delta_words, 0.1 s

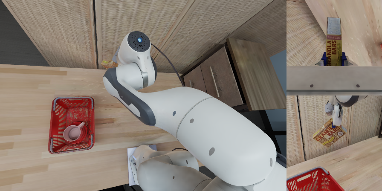R 61 575 342, -4 96 26, -38 22 -90, 25. Camera 868, 28 91 31, 96 -30 0

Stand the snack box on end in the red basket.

R left 52 up 13 near 22 tipnear 3 ccw 4 tipright 8 close 4
